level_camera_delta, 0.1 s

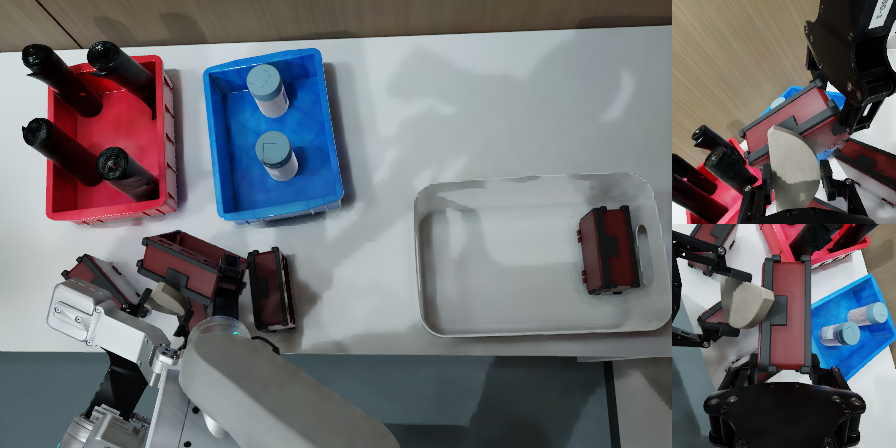R -187 646 96, -24 83 50, 32 -41 85, 46. L -263 671 73, 37 17 91, 79 45 -41, 46. Camera 861, -9 96 25, 100 9 0

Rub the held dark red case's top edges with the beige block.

R500500500500500500454 L517499492499501499495
